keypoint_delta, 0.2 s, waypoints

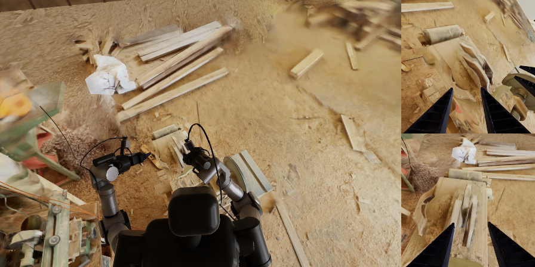R -88 1095 624, -46 53 71, 82 -6 57, 55. L -313 1067 591, 47 55 68, 85 -50 -18, 45. Camera 1228, -1 83 56, 100 2 0

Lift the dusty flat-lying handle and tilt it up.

R477503499501506491490506491 L495504501503504492514506489
